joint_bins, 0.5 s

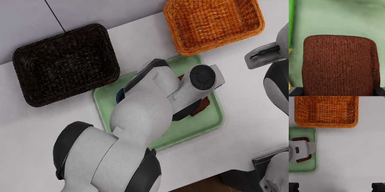R joints 0 -38 0 -159 0 120 46, 326 -329 384, -2 0 -100, -1 -100 0, 78. L joints -38 45 -14 -115 26 157 -35, 341 -138 47, 0 0 -100, 15 -99 0, 67. Camera 208 71 1427, 12 -5 -99, -32 -95 1

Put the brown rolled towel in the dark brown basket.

128 128 128 128 128 128 128 255 137 104 116 118 120 113 134 207
